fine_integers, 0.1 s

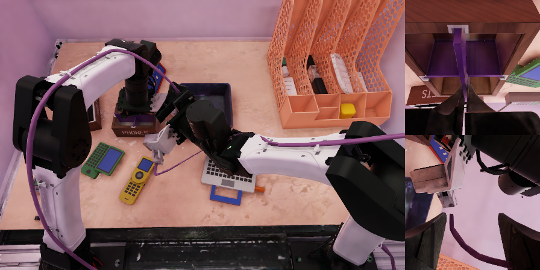R 376 73 171, 74 61 -30, 11 33 94, 68. L 399 240 62, 1 19 -98, -100 2 0, 4. Camera -24 18 701, 48 -1 -88, -1 -100 0
37647,7274,17051,7325,20121,13513,6795,39904,24013,6180,-20985,21348,2043,370

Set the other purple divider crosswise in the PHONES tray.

37648,7274,17054,7320,20112,13520,6774,39733,23940,4882,-21025,21403,2083,0
